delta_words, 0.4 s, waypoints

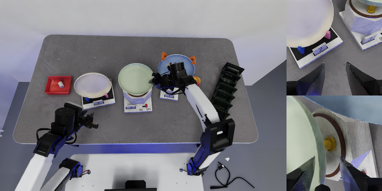R 77 785 425, -65 70 31, 69 71 -15, 34. L -223 734 238, 24 71 66, 94 -1 -34, 30. Camera 942, 3 91 41, 100 -3 0

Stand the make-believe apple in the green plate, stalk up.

R up 4 away 3 tipaway 1 tipleft 1 open 51 L right 0 tipaway 0 open 1
